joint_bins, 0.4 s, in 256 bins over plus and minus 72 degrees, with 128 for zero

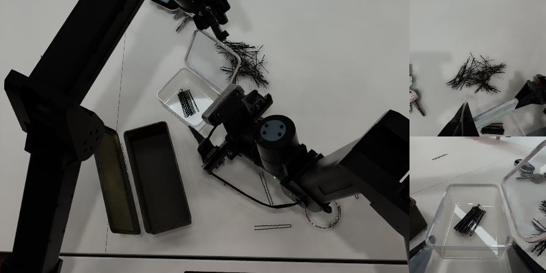R joints 46 117 39 60 -3 -3, 318 43 31, 60 72 -35, 77 -64 0, 78. L joints -26 138 142 -76 19 36, 450 20 134, 8 -43 -90, -91 -41 11, 0. Camera 4 -1 844, 32 6 -95, 3 -100 -5

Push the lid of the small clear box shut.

128 128 128 128 128 128 145 128 128 128 128 128 128 0
